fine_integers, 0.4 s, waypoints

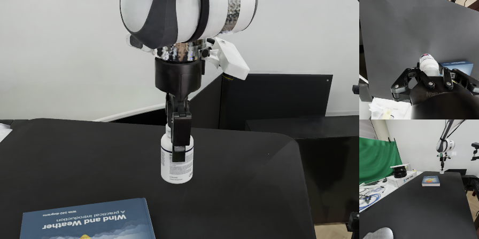R 475 -334 133, 2 2 -100, -26 96 1, 56. Camera 366 338 535, 14 -88 -45, -99 -15 0
47452,-33431,13328,-4162,30946,230,5640

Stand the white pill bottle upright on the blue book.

54222,-19376,14136,-3984,31105,32,1625
